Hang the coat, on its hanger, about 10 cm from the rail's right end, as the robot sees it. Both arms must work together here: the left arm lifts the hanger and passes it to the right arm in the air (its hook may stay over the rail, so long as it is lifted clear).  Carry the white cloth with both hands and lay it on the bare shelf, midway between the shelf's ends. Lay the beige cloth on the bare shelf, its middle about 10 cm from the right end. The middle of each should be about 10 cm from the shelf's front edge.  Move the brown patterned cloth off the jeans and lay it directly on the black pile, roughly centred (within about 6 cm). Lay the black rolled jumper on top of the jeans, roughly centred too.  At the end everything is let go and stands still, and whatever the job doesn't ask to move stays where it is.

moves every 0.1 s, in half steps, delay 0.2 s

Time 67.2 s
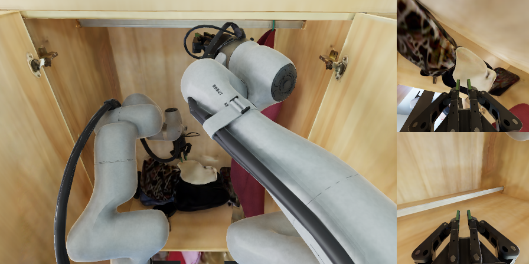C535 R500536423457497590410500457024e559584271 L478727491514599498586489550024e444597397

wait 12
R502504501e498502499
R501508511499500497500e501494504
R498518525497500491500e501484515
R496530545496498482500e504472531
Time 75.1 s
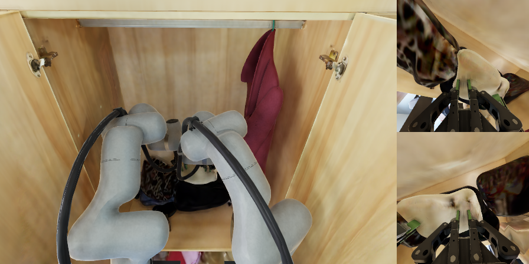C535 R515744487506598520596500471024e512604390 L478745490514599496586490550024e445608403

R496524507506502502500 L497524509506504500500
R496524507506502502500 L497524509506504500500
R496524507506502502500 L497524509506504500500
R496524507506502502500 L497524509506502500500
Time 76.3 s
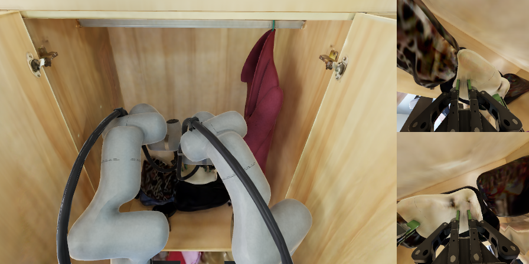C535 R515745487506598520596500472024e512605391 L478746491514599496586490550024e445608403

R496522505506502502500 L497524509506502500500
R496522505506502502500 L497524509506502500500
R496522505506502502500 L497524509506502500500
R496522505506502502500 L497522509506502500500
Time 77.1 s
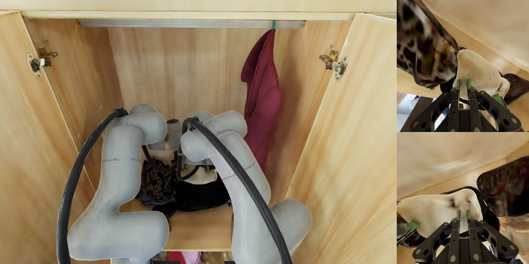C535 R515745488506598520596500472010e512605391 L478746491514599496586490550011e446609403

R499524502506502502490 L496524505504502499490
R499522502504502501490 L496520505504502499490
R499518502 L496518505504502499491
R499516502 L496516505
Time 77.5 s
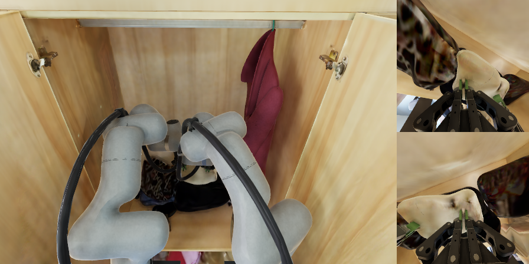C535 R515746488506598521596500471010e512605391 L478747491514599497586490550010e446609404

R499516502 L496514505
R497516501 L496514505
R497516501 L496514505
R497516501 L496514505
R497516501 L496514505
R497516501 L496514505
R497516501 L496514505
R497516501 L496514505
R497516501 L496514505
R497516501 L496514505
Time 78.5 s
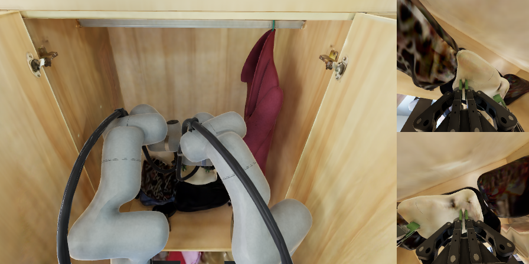C535 R515746488506598521596500471009e512605391 L478747491514599497586489550009e446609404

R497516501 L496514505
R497516501 L496514505
R497488501 L497486503
R500460500 L497456503
R499434497 L498428499
R499410491 L497402495
R497396470 L497388472
R495392444 L494382443
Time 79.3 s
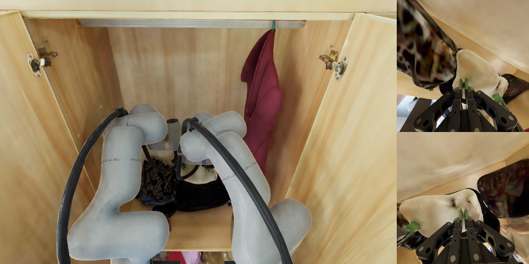C535 R515742491506597523596501471009e512603389 L478742493515599499586488550009e446606402

R495410412494498500491 L492404411495500503491
R497430389492496499491 L488426384492496504491
R499446375490494499491 L486446371491494503491
R500460397492496499491 L483462393492496504491
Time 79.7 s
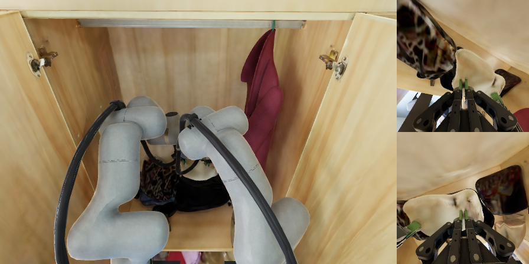C535 R514731486507597523596500473009e511596384 L479731488515599499585488551009e447597397

R502468399494496500491 L482472395495494503491
R504472400494496498491 L480478394497494503491
R504478394495494496491 L481482386499492502491
R502476412 L482480408501494503491
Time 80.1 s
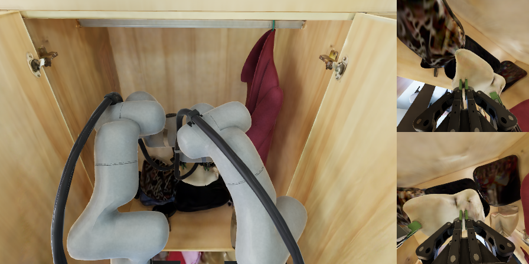C535 R513730472508598518597497476009e511588377 L479730473515599493584491554009e447588391

R500478410 L480478407501494503491
R500478405500496500491 L480478403501494504491
R503480396498496499491 L481480393499492504491
R502478412 L483478412501494503491
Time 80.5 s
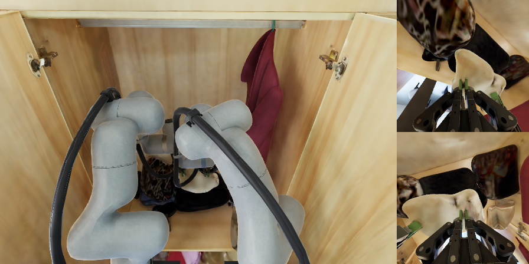C535 R513730460509598516598494480009e510585372 L478731461516598491582492556009e448584387

R500478410500496500491 L483478410501494503491
R499478407500496500491 L484478408501494503491
R500480397498496499491 L485480398501494503491
R500480411 L488478416503496503491
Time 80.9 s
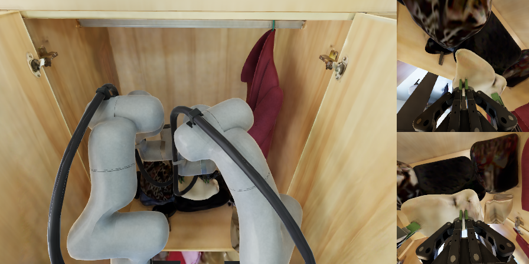C535 R512731451511598514598492482009e510582368 L477731450516598489580494559009e448580383

R499484409500498500491 L490478415503496503491
R499490407498496499491 L492480411504494501491
R500494397498496499491 L492484403502494501491
R499494413 L492482422
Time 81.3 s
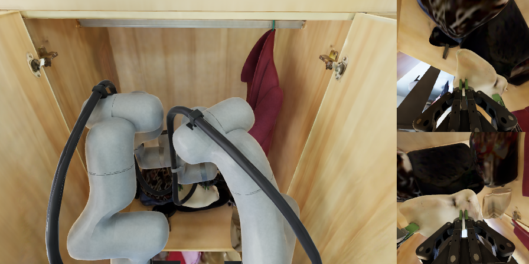C535 R512732440513598513598489486009e509579363 L476732438516598486578496562009e449576379

R500506418499498502491 L490494423504496501491
R499518422499498502491 L489506425503494503491
R498532417497498501491 L488520416501494503491
R499526434 L490514436
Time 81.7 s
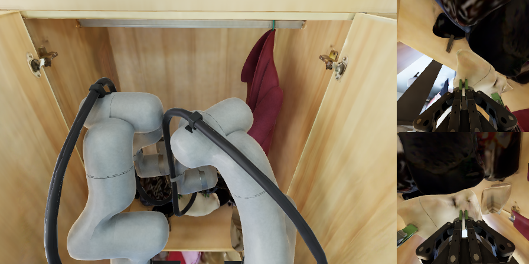C535 R512735430514598511599487489009e508579360 L476735426516597485576498565009e449574376

R502514456e509494503 L494502462e496490486
R505502478e512492502 L498494487506500500491e490490486
R506522481503504503490 L499516485506500500491
R505518485503504503490e506506521 L496516486506500500491e482508511
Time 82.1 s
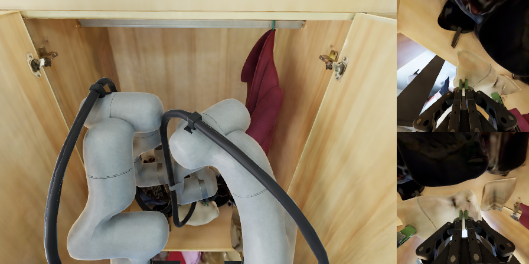C535 R511739422515598509599486492009e507580361 L475738418516597483575499566009e449575376

R505516485503504503491e505506516 L496514488e478508510
R506506489503504503491e504500508 L496504492e475504504
R503498492503504503491e506496502 L496496499e473498498
R503520486503504503491 L496518488
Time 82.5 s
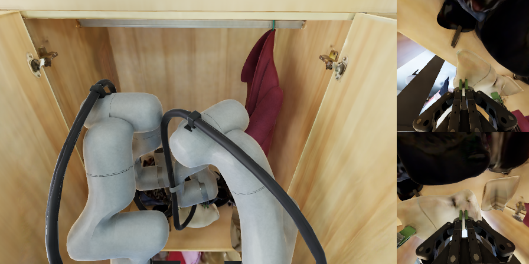C535 R511742421514599509599486491009e507581363 L475741417516597484574499567009e448576378

R502520488e502510520 L496518488e481512513
R505544478 L498542474
R508538484 L501536479
R506526489e496520524 L501526485e489520522
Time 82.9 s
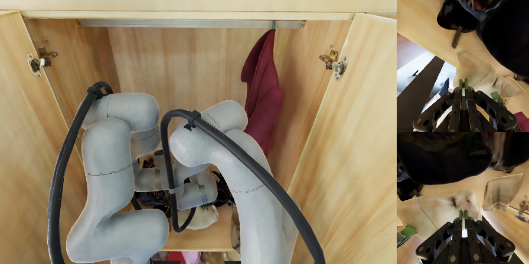C535 R511746419513599509599487491009e507583366 L475744415516598485575498566009e445579381

R506540496 L497542491
R499558502 L495562496
R499550504e491544546 L494554498e496546545
R501566504 L497570501
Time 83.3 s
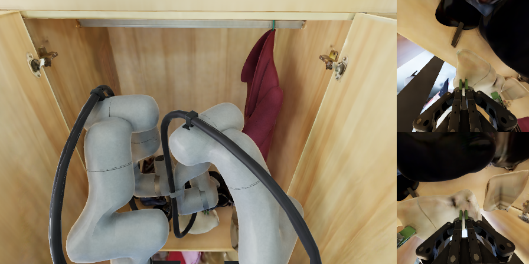C535 R511750417513599509599487491009e506587370 L475749413516598485574498567009e444583386

R502550507 L501556504
R499562508 L503568505
R499574508 L504580508
R499582508 L502590507
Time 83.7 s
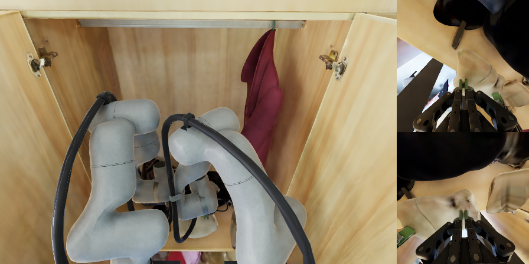C535 R511759417514599509599487491009e504594377 L474758412517598485574497567009e444591393

R501572509 L502578507
R501568509 L502572507
R499558510 L501562509
R497550509 L499554508
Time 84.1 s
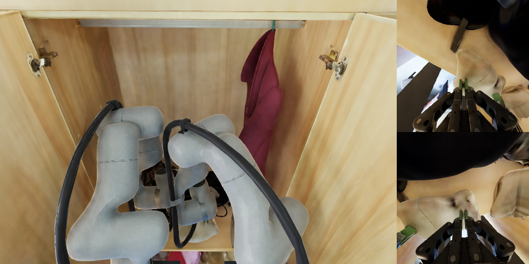C535 R512769417514599509599487491009e502603383 L474769412516598485574498567009e445601399

R497542509 L499546508
R499534508 L499538508
R499528508 L499532508
R497524508 L499526508
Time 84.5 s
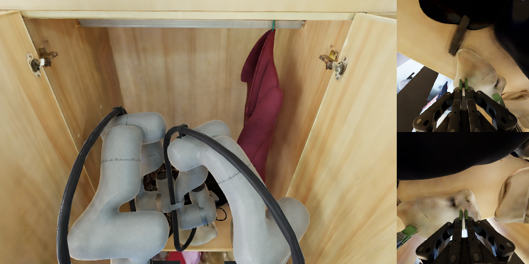C535 R512776417514599509599487491009e501610386 L474776412516597485574498568009e445608403

R496522507 L499524508
R496522505 L499524508
R494524504 L499524508
R495520503 L501520509504504501491
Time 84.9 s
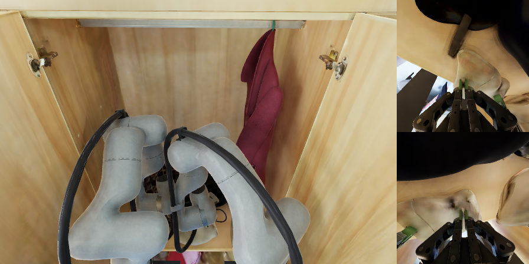C535 R512779417514599510599487491009e501613387 L474779412516597485573498568009e445611405

R494516504 L501518509504504501491
R494514504 L501514509504504501491
R494514504 L501514509
R494514504 L501512509
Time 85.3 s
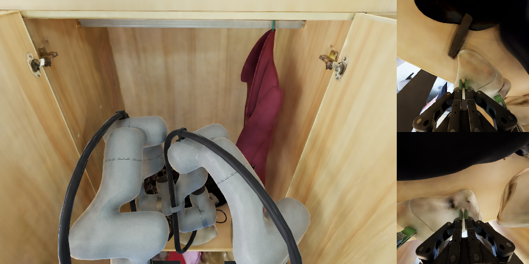C535 R512779417514598510599487491009e501614387 L474780412516598485573498568009e445612405

R494514504 L501512509
R494514504 L501512509
R494512504 L501512509
R494512504 L501512509
R494512504501502503523 L501512509504504501514
R494512504501502503523 L501512511504504501514
R494512504501502503522 L501512511504504501514
R499510504501502503513 L500510506502504501506
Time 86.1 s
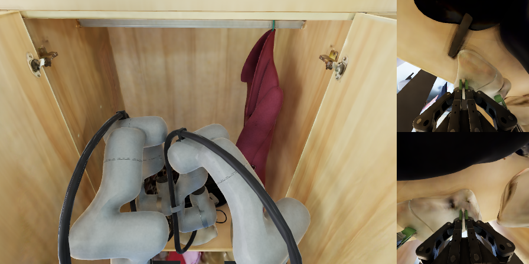C535 R511780417514599510599487491019e501614388 L474781412516598486573498568017e445613405

R504506501 L499510504
R506504500 L499510504
R506504500 L499510502
R506502500 L499510502
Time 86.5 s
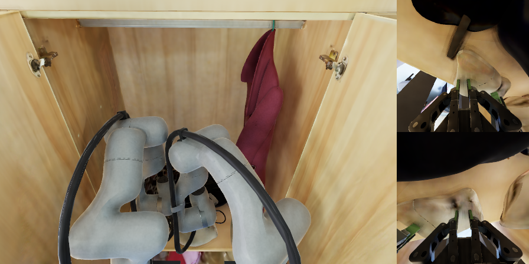C535 R510781418512599510599489490032e502615389 L474781412516598486574498568023e446613405

R508502501 L499510502
R508502501 L499510502
R508502501 L499510502
R508502501 L499510502
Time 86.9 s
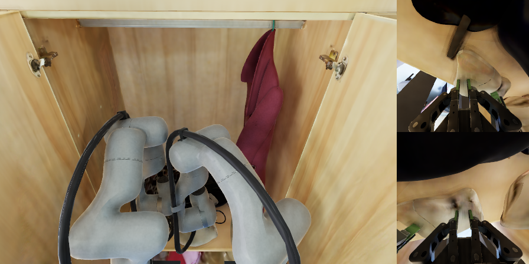C535 R510781418512599510599489490032e502615389 L474781412516598486574498568023e446613405

R508500501 L499510502
R508500501 L499508502
R509458499 L494464506502500501500
R511414499 L489420509499498502500
R514372490 L482376517499494502500
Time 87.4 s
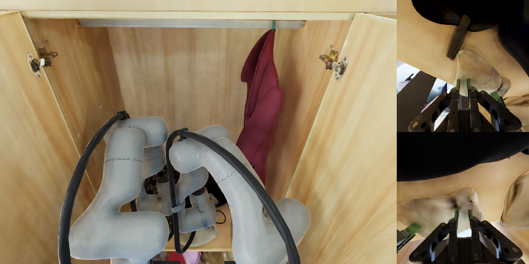C535 R510781418512599510599489490032e502614388 L474781413516598486574498568023e445611404

R516336476497500501500 L475340517497492501500
R511358466 L478362501496494501500
R515354442490500505500 L467364510494490504500e493368413
R520352427487498506500 L461370523496486507500e504378411
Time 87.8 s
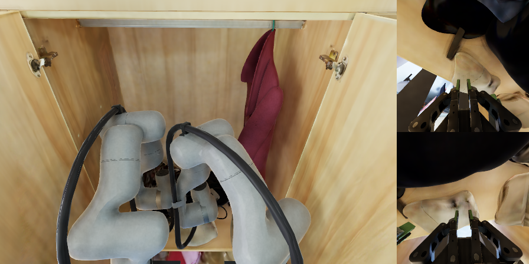C535 R512768420512599513599490489032e505604385 L473768419516598489572496570023e444601399

R524356420487498508500 L462386540496484507500
R526358420487496508500 L462400551497484508500
R525364424488496511500 L459418554499482508500
R521396437489496507500 L470444534497486508500
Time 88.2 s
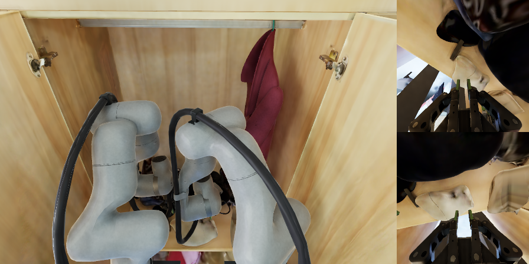C535 R513753414509599510599493488032e512589377 L467753427514599491567498574023e444589391

R518400439489496507500 L470458539497486508500e525472475
R519400437489496509500 L472466547497484508500
R518394432491496510500 L470464564499482508500
R512412439491496510500 L480468548498488506500
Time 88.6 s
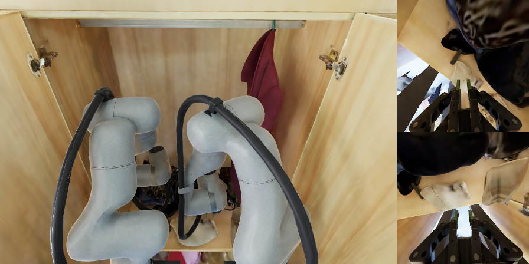C535 R516741409506600507599495488032e520576368 L461748436511599493561499579023e445584387

R503432446493494508500 L477468551498486506500
R497456453494494506500 L474468554496486507500
R498472461494496504500 L467466567497482508500
R499480466492496504500 L477472549496488505500
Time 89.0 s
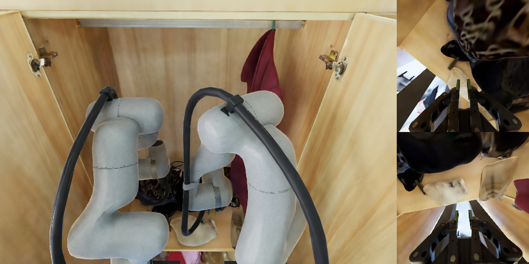C535 R517733406503600506599497488032e526569359 L457745446508600496556499583023e447584387

R498484468492498504500 L477474551498486506500
R497482476497498503500 L474478554497486508500
R496484486 L467476567497484508500
R496486494 L475484551496488507500
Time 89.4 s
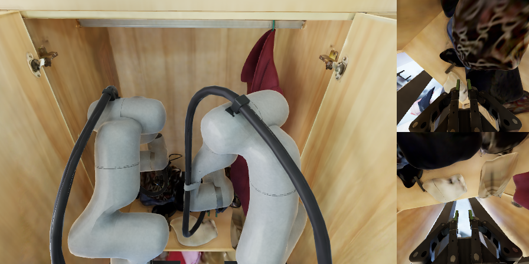C535 R518732402503600503599497489032e528568356 L453741456505600498550499587023e449585388

R496492499 L473486556497488508500e523516514
R499498504 L470490560497486508500e524520516
R501502504 L465488573497484509500
R503504505 L478492554496486505500
